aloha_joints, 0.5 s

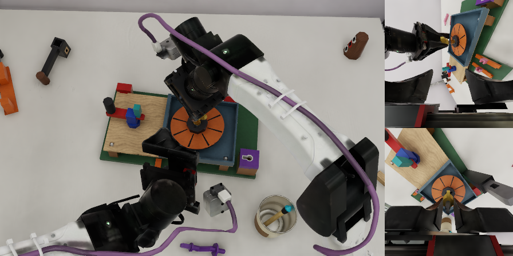R joints 37 125 123 -65 0 -4, 389 -20 136, 29 24 -93, 65 -76 1, 27. L joints -62 80 42 10 -34 60, 282 37 162, 84 -38 -39, -45 -7 -89, 91. Camera -12 22 863, 44 -4 -90, -1 -100 4
[-1.083, 1.392, 0.733, 0.170, -0.600, 1.039, 1.00, 0.640, 2.188, 2.146, -1.135, -0.006, -0.077, 0.30]

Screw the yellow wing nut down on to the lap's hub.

[-1.083, 1.392, 0.733, 0.170, -0.600, 1.039, 1.00, 0.635, 2.159, 2.050, -1.053, -0.010, -0.080, 0.00]
